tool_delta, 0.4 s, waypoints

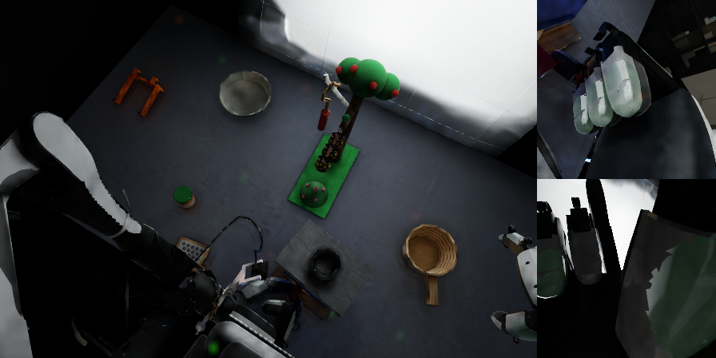R 369 555 55, -29 91 28, -19 23 -95, 95, tips 29 132 73, 30 10 82, 22 75 8, 38 73 -4, 53 71 -16. L 47 714 40, 59 73 36, 52 0 -86, 16, tips 28 -93 77, 26 -51 79, 19 -74 16, 36 -73 4, 52 -73 -8. Camera 740, 0 93 37, 100 0 0

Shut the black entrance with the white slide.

R501499499500500500500 L495483497501500501494t500500500
